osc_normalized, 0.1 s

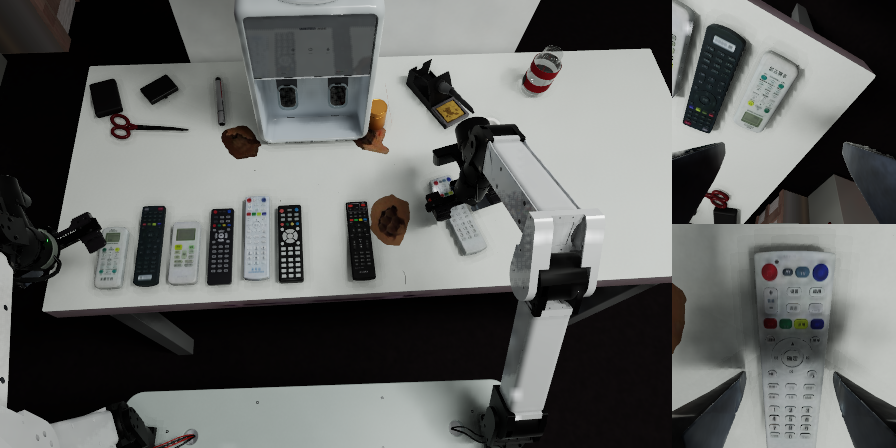R 412 -290 24, -3 -1 -100, 30 -95 0, 72. L 282 414 151, 27 10 -96, -49 87 -5, 87. Camera -3 -4 893, 41 -4 -91, -3 -100 3

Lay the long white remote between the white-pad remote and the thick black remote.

[-0.003, 0.000, -0.011, 0.000, 0.000, 0.000, -0.29, 0.000, 0.000, 0.000, 0.000, 0.000, 0.000, -0.99]
